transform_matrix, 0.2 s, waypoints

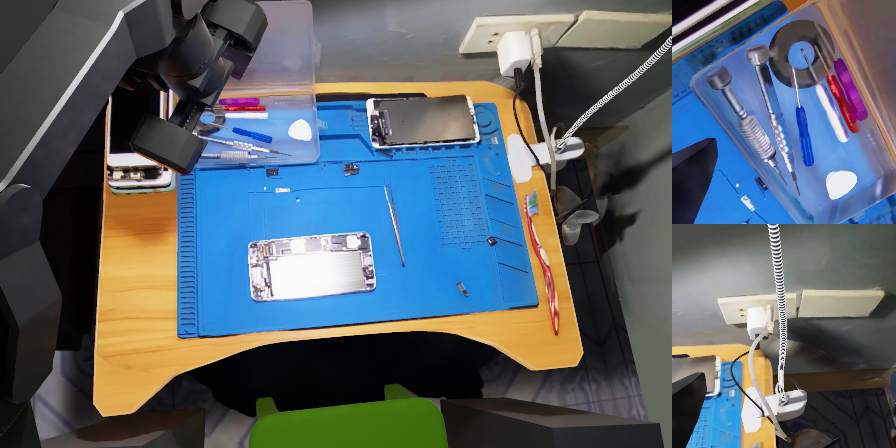R 353 -303 280, 77 2 -63, 2 -100 -1, 86. L 440 157 90, 13 -9 -99, 89 -44 16, 86. Camera 157 80 614, 26 -10 -96, -3 -99 10
right matrix: 0.634 0.017 0.773 0.353 0.001 -1.000 0.021 -0.303 0.773 -0.013 -0.634 0.280; gripper: 0.086
left matrix: 0.446 0.886 0.131 0.440 0.895 -0.437 -0.093 0.157 -0.026 0.158 -0.987 0.090; gripper: 0.086

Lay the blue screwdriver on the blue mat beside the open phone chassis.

left matrix: 0.348 0.935 0.070 0.439 0.936 -0.342 -0.083 0.141 -0.053 0.094 -0.994 0.067
